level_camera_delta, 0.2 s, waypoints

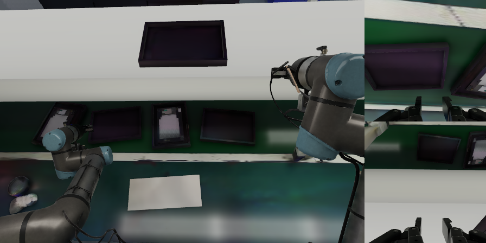R 276 532 497, 2 71 71, -100 0 3, 34. L -531 1009 618, -5 76 65, -100 0 -7, 34. Camera 1223, -4 84 53, 100 5 0

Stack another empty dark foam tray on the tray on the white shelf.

R521503472500500500499 L445571571507497500499
